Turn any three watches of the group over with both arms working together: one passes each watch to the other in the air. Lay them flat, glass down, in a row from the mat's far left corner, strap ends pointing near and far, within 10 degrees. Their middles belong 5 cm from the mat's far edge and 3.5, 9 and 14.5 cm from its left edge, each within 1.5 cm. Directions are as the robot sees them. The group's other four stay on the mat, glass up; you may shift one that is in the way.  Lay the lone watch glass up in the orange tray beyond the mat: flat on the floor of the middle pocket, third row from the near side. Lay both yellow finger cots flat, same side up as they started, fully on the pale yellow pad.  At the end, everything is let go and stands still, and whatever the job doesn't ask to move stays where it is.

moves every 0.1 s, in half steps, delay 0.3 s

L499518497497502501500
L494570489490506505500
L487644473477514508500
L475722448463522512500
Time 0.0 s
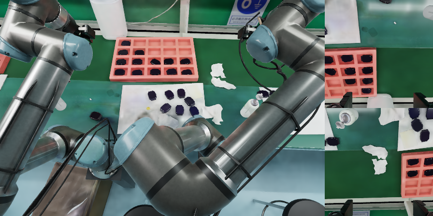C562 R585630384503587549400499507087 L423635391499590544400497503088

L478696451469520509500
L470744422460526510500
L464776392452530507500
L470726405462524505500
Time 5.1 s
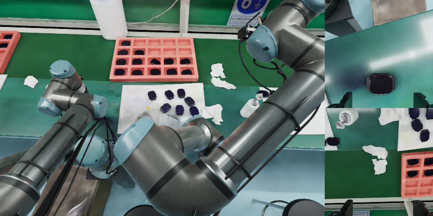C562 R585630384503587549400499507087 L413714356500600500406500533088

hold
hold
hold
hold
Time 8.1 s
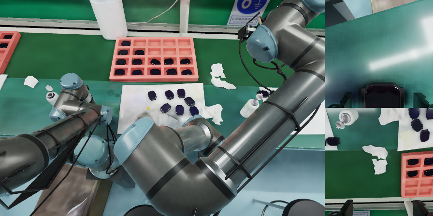C562 R585630384503587549400499507087 L413733356500600500406500533088

hold
L500500500500500500460
L500498500500500500460
L501494498500500500460
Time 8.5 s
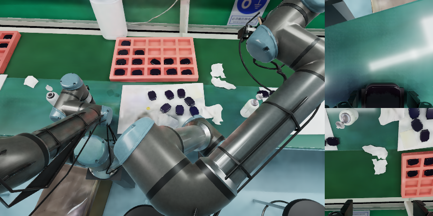C562 R585630384503587549400499507087 L413733356500600500406500533067

L500494500500500500460
L500494500
L500496500
L501496503
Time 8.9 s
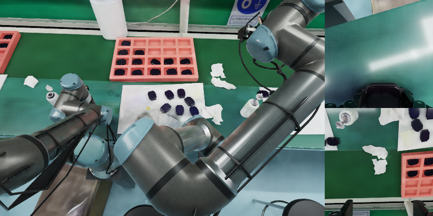C562 R585630384503587549400499507087 L413733355500600500406500533061

L501496503
L501486503
L499476502
L499446502
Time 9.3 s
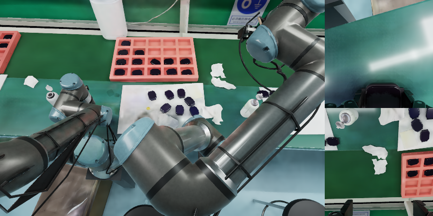C562 R585630384503587549400499507087 L413733355500600500406500533061

L500418500
L500400500
L500390500
L499414497
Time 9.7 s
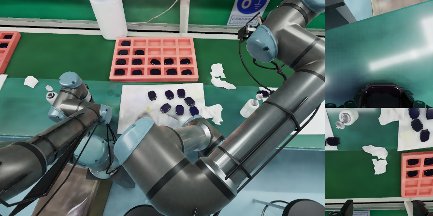C562 R585630384503587549400499507087 L413729356500600500406500533061

L499442497
L499468497
L500484500
L500494500
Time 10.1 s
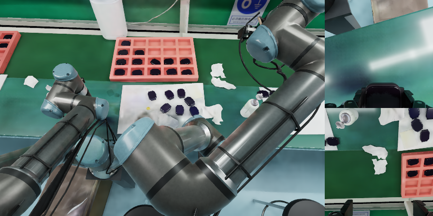C562 R585630384503587549400499507087 L413718356500600500406500533061

hold
hold
L502496507
L511484528500498500490
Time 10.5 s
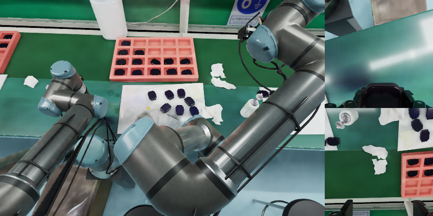C562 R585630384503587549400499507087 L413715356500600500406500533061

L521466562500494500490
L540446603500490500490
L559430647500488500490
L580420692500484500490
L604420731500482500490
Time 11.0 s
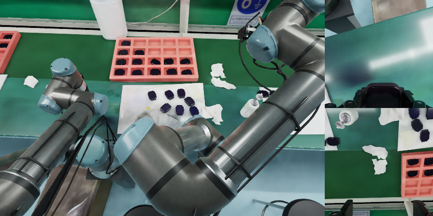C562 R585630384503587549400499507087 L414713359500600500405500533061

L587440690500484500490
L605452712500482500490
L627466733500482500490
L605478688500484500490
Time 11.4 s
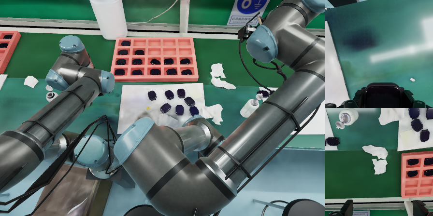C562 R585630384503587549400499507087 L424702383500600500403500526061

L629494715500482500490
L651514730500480500490
L626518686500484500490
L648536701500484500490
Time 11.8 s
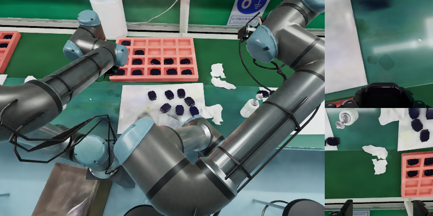C562 R585630384503587549400499507087 L436698405500600500402500520061

L663558704500482500490
L632552663500486500490
L647570668500484500490
L652586662500484500490
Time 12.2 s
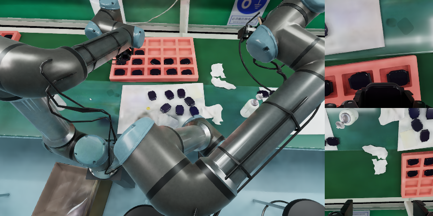C562 R585630384503587549400499507087 L454700432500600500401500512061

L658598657500484500490
L653604643500484500490
L633598618500486500490
L602578585500490500490
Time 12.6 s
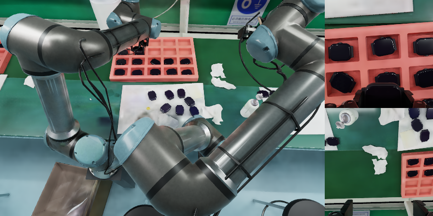C562 R585630384503587549400499507087 L472708452500600500400500505061

L567554554500494500490
L540534530
L520520514
L510512506
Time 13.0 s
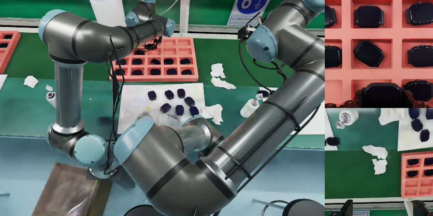C562 R585630384503587549400499507087 L487718466500600500400500500061

L505508504
L502506501
L500504500
hold
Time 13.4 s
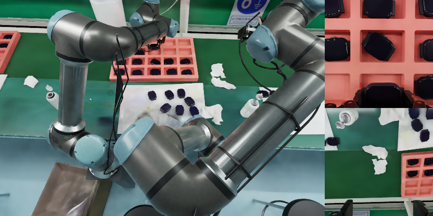C562 R585630384503587549400499507087 L489720468500600500400500499061

hold
hold
L496512499
L496524500
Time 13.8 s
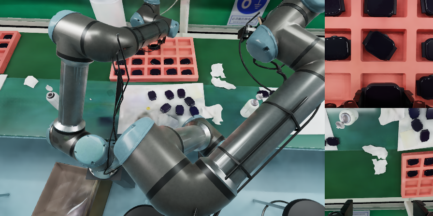C562 R585630384503587549400499507087 L490721468500600500400500499061

L496534500
L496542500
L496540500
L497536501
L497528501
L497522501
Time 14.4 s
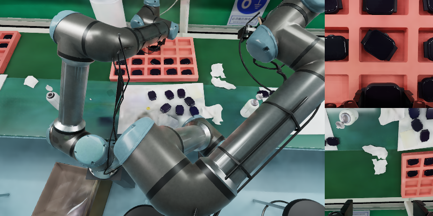C562 R585630384503587549400499507087 L489724468500600500400500499061

L497514501
L498510499
L498506499500500500514
L498504499500500500507
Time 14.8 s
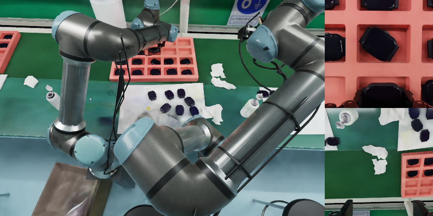C562 R585630384503587549400499507087 L489728468500600500400500499061

L498502499500500500507
L500502500500500500507
hold
hold
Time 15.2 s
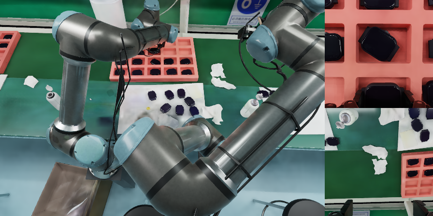C562 R585630384503587549400499507087 L489729468500600500400500499065

hold
hold
hold
hold
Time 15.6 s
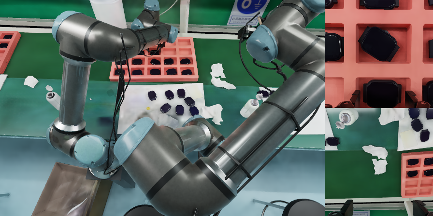C562 R585630384503587549400499507087 L489729468500600500400500499068

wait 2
L500488500
L500476500
L500448500
L499420502
L501404503500500500465
L501398503500500500465
L501420503500500500465
L499442502
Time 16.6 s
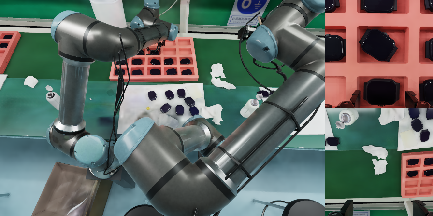C562 R585630384503587549400499507087 L489725468500600500400500499068

L500464500500500500480
L500478500500500500494
L500486500
L502490501
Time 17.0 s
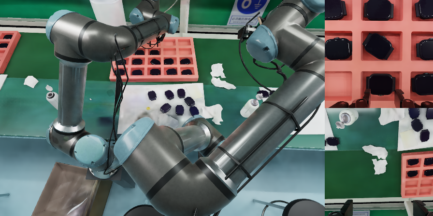C562 R585630384503587549400499507087 L489715468500600499400500499036

L501492503
L502496501
hold
hold
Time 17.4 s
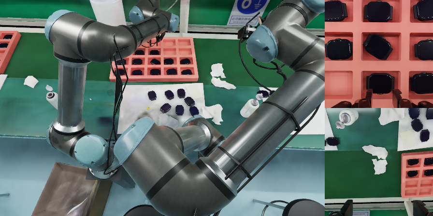C562 R585630384503587549400499507087 L489713468500600499400500499033

hold
L503500493
L513498473500504500500
L525492441500508500500
L538488401500512500500
L548482358500518500500
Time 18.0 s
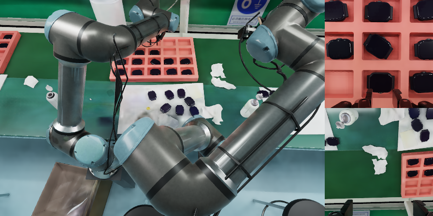C562 R585630384503587549400499507087 L489713468500600500400500499033

L553482319500522500500
L549484283500526500500
L537490253500528500500
L522500232500530500500
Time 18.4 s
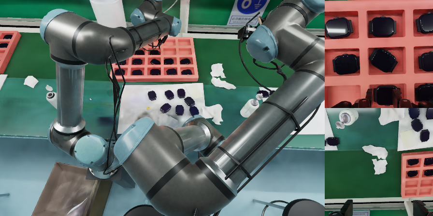C562 R585630384503587549400499507087 L493711458500600500400500504033

L508504289500524500500
L492514282500524500500
L475524280500524500500
L458536265500528500500
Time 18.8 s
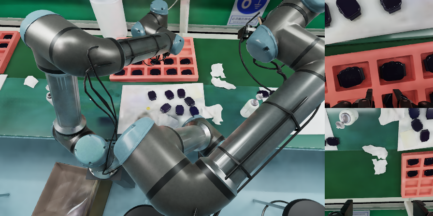C562 R585630384503587549400499507087 L499709426500600500401500517033

L443546259500528500500
L428556269500528500500
L422560292500526500500
L421560322499524502500
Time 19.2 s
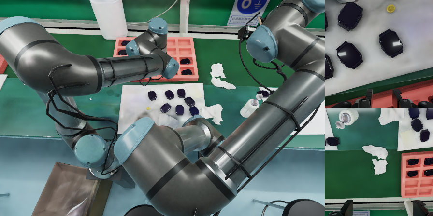C562 R585630384503587549400499507087 L496712400500600500404500527033

L428554359499520502500
L443542399499514502500
L461530435500508500500
L476518463
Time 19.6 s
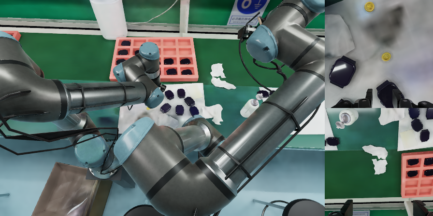C562 R585630384503587549400499507087 L488718376500600500407500537033

L486510480
L494506489
L496504494
L497504497
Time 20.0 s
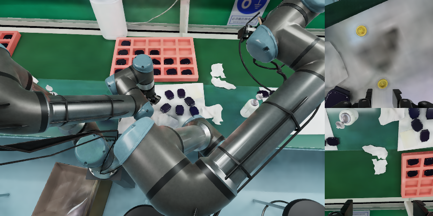C562 R585630384503587549400499507087 L484721368500600500408500540033

L499504497
hold
hold
L502520501
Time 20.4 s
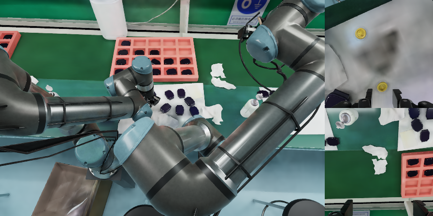C562 R585630384503587549400499507087 L483721367500600500408500540033

L499556502
L497572501
L497564501
L497546501
L497526501
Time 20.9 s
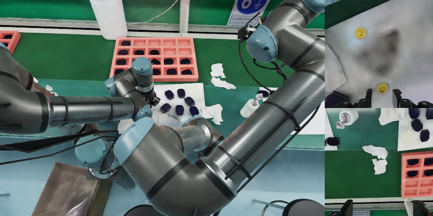C562 R585630384503587549400499507087 L483725367500600500408500540033

L497512501
L500506500
L500502500
hold
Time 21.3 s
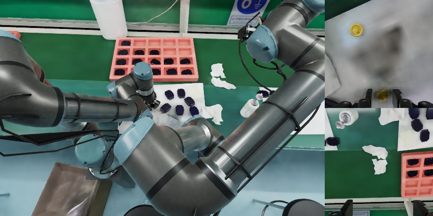C562 R585630384503587549400499507087 L483731367500600500408500540033

hold
hold
hold
hold
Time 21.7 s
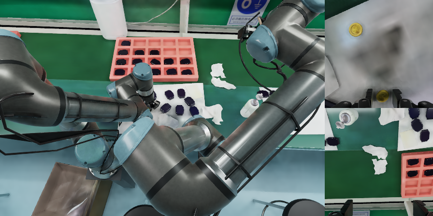C562 R585630384503587549400499507087 L483731367500600500408500540033

hold
L500500500
hold
L500502500
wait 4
L500504500
hold
hold
hold
L500502500
hold
hold
hold
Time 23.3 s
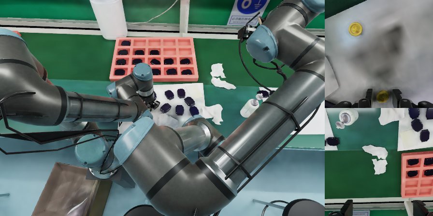C562 R585630384503587549400499507087 L483732367500600500408500540033

L500502500
hold
hold
hold
hold
L500502500
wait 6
L500498500
L498496499
L498494499
L496492499
L498494499
L500496500
L502500501
hold
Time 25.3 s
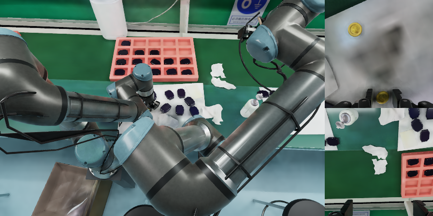C562 R585630384503587549400499507087 L482732367500600500408500540033

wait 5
L501500503500500500476
L501500503500500500476
L499500502500500500476
hold
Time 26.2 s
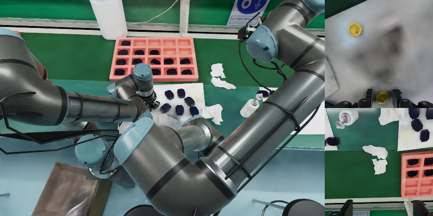C562 R585630384503587549400499507087 L483732367500600500408500540033

L500500500500500500490
L500500500500500500490
L500500500500500500491
hold
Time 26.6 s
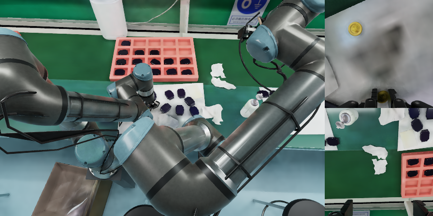C562 R585630384503587549400499507087 L483732368500600500408500540018

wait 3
L500488500
L500478500
L498452499
L500430500
L498418499
L498412499
L498432499
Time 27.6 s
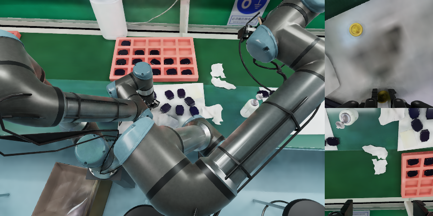C562 R585630384503587549400499507087 L483728368500600500408500540018

L499452497
L501472498
L501486498
L500492500
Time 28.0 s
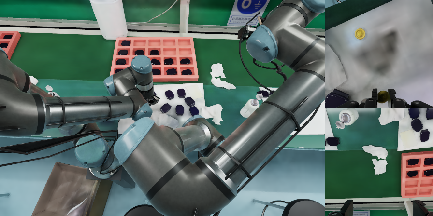C562 R585630384503587549400499507087 L483720368500600500408500540018

hold
hold
hold
L509498505500504500490
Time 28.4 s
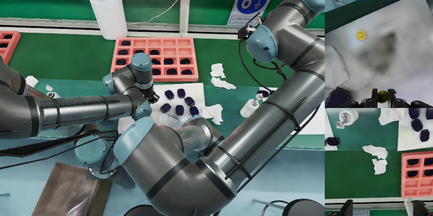C562 R585630384503587549400499507087 L483717368500600500408500540018

L537492521500514500490
L577484545500530500490
L625480570499548502490
L672480594499564502490
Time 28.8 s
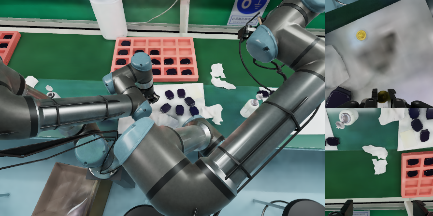C562 R585630384503587549400499507087 L483717368500600500409500541018

L709488613499578502490
L735502625500586500490
L685510597500568500490
L690524597500570500490
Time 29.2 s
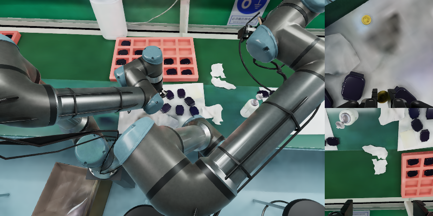C562 R585630384503587549400499507087 L496714375500600500417500556018

L686538591500570500490
L686548589500570500490
L671552579500564500490
L633548560500550500490
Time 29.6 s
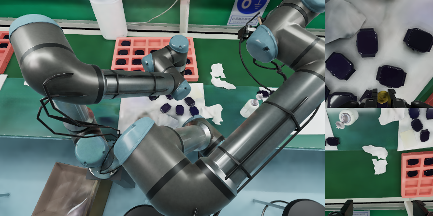C562 R585630384503587549400499507087 L523715390500600500441500581018

L590536539500534500490
L552524522500520500490
L526516510499510502490
L513510505
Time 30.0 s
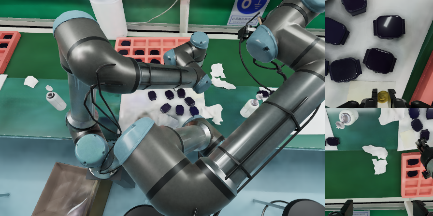C562 R585630384503587549400499507087 L541719398500600500461500592018

L506508502
L502506501
L500504500
hold
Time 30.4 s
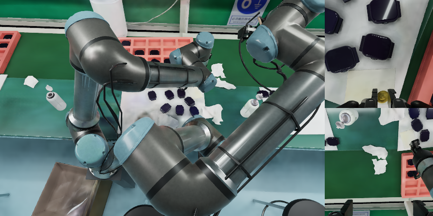C562 R585630384503587549400499507087 L546721400500600500467500594018

hold
hold
hold
hold
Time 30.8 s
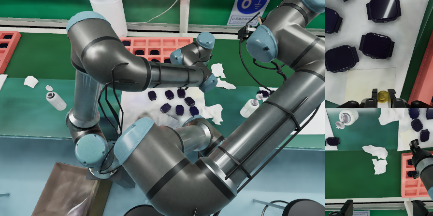C562 R585630384503587549400499507087 L546722400499600500467500594018

L500512500
L500524500
L500526500
L498534499
L498538499
L498534499
L500532500
L500528500
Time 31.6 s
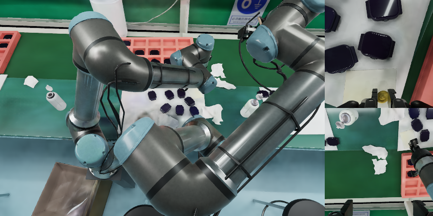C562 R585630384503587549400499507087 L546725400500600500467500594018

L500522500
L500518500
L500514500
L498510499
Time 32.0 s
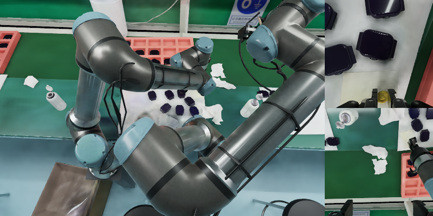C562 R585630384503587549400499507087 L546729400500600500467500594018

L498506499500500500515
L498504499500500500515
L500504500500500500515
L500502500500500500515
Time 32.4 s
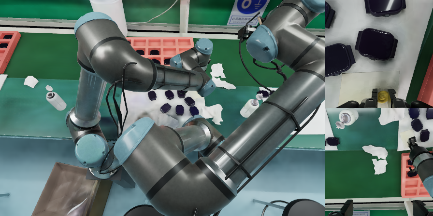C562 R585630384503587549400499507087 L546730400500600500467500594018

L500502500500500500506
hold
hold
hold
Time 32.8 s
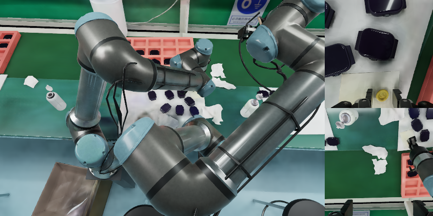C562 R585630384503587549400499507087 L546730400500600500467500594033

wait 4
L500488500
L500478500
L500450500
L501422503
L503406503
L501400503
L501420503
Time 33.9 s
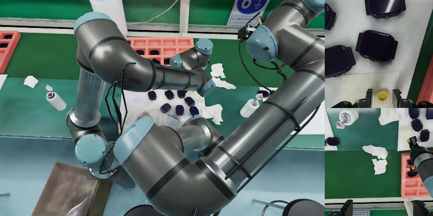C562 R585630384503587549400499507087 L546728400499600500467500594033

L502444501
L502466501
L502480501
L502488501
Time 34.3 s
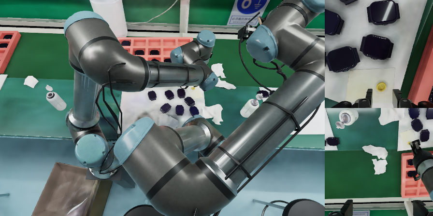C562 R585630384503587549400499507087 L546719400499600500467500594033

L501492503
L501494503
L502496501
hold
